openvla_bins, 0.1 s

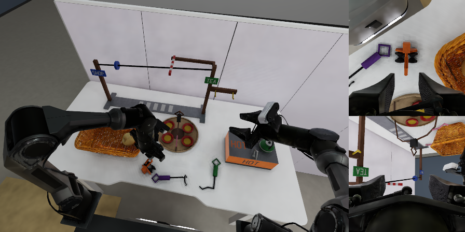R 219 23 595, -69 -21 69, -65 59 -47, 69. L -103 148 679, -6 64 77, -75 -53 39, 35. Camera 758, 3 -62 -78

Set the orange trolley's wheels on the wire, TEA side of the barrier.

128 128 128 128 128 128 173 128 130 131 128 128 128 86
